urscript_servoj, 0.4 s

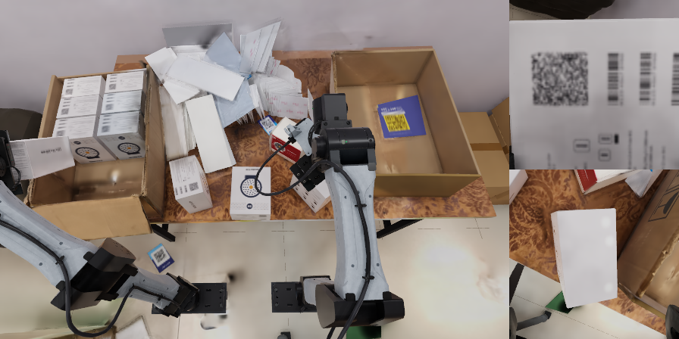R joints 2 85 99 -86 7 -36, 296 -181 281, 32 -10 -94, 55 -79 28, 92. L joints 54 104 135 -81 8 -52, 267 494 373, 48 43 -77, 82 8 56, 79. Camera 15 -30 881, 41 1 -91, -1 -100 -1
servoj([0.0294, 1.4770, 1.7259, -1.4931, 0.1143, -0.6309]) # right
rq_move(17) # right
servoj([0.9354, 1.8187, 2.3533, -1.4148, 0.1369, -0.9053]) # left
rq_move(50) # left

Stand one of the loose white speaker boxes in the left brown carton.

servoj([0.0367, 1.4853, 1.7339, -1.5073, 0.1225, -0.6450]) # right
rq_move(18) # right
servoj([0.9362, 1.8333, 2.3519, -1.4533, 0.1295, -0.8949]) # left
rq_move(156) # left
